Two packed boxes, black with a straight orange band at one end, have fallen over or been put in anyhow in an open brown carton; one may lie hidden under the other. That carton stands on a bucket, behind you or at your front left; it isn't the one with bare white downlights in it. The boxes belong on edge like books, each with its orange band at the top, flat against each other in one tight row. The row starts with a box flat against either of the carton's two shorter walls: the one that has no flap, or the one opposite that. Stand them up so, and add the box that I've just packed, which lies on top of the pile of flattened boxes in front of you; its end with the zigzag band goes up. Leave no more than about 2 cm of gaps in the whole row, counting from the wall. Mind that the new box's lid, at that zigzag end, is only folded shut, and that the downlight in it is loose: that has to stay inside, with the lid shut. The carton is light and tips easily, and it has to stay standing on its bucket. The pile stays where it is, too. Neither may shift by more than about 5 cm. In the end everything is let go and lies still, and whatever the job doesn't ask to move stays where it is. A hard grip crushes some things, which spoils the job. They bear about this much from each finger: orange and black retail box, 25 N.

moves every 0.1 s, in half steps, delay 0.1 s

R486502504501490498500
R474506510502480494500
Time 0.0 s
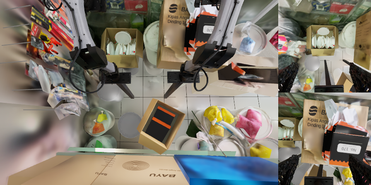C580 R568636383497589546600502502094 L436637384501589545600499499094

R437518511501456492500
R405526513502436488500
R371536502502416486500
R351540494503404484500
R342544474504398487500
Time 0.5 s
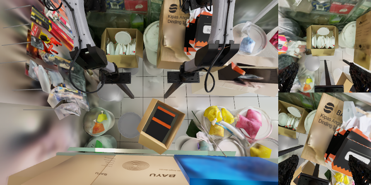C580 R548644383484591538591498542094 L436637384501589545600499499094

R343542458506398487500
R350544439506398489500
R353540423507396492500
R365540406509396492500
R375542392508396494500
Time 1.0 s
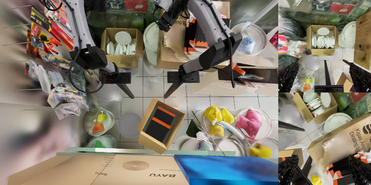C580 R517657369472594521542492591094 L436637384501589545600499499094

R390544378508396496500
R402542369507396498500
R418542358507396498500
R429542351504394499500
R445542345506396502500
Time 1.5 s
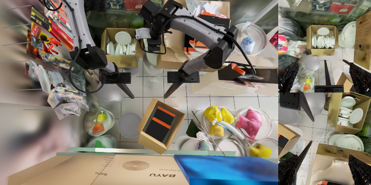C580 R498670338472596500466490593094 L436637384501589545600499499094

R458542343505396504500
R460546344504398508500
R456546345505400512500
R444554347503404516500
R436566347501408517500
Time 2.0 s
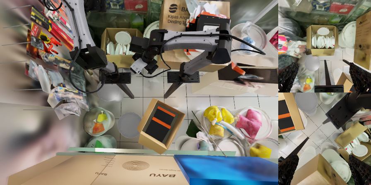C580 R492680310475596488419486556094 L436637384501589545600499499094

R441582346499414515500
R447588346499416515500
R467588342498418514500
R482590341498420514500
R507592342496420513500
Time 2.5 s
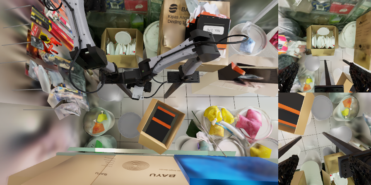C580 R486700281481596479402481504094 L436637384501589545600499499094

R524594344494420511500
R544594350494422511500
R558596353494422511500
R580596364492422510500
R590596372493422508500
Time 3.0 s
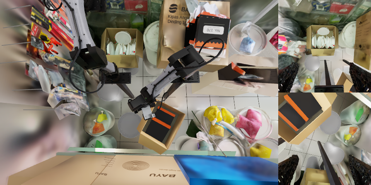C580 R499723252490596473416477450094 L436637384501589545600499499094

R607596390494424506500
R619594400494424504500
R624588429498432499500
R620580449499440496500
R597562479505458491500
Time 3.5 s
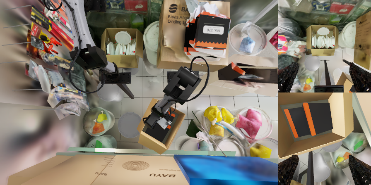C580 R519740239500596472444477420094 L436637384501589545600499499094

R580548501508470488500
R552528508506484487500
R535516509504490489500
R527510509503494490500
R525510508503494490500
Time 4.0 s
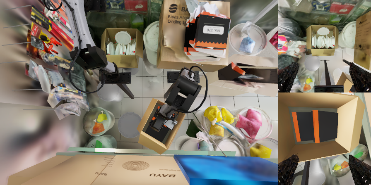C580 R526744238504597475452479415094 L436637384501589545600499499094

R527510509503494490500
R527510509503494490500
R524510510503496490500
R516508507502496492500
R509504505
R505502504
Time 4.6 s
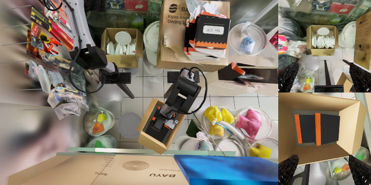C580 R529746238508596475454481413094 L436637384501589545600499499094

hold
hold
hold
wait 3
R483502474488504511500
R464504444476508524500
